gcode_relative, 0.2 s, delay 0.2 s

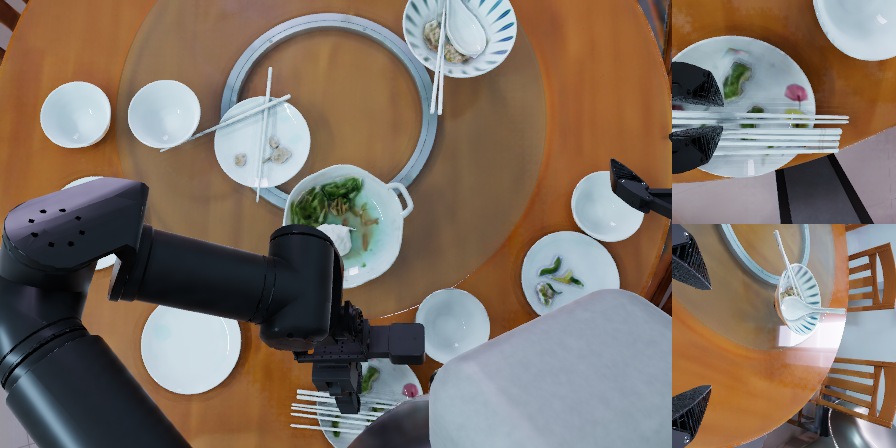R 377 -343 215, 79 21 -58, 26 -97 0, 92. L 74 104 49, -48 -16 -86, -87 23 44, 18. Camera 169 123 1002, 19 -3 -98, -14 -99 0

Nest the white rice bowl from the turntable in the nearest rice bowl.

T2 G91 G1 X5.8 Y-1.6 Z11.1 A0.0 B0.0 C0.0 S18.7
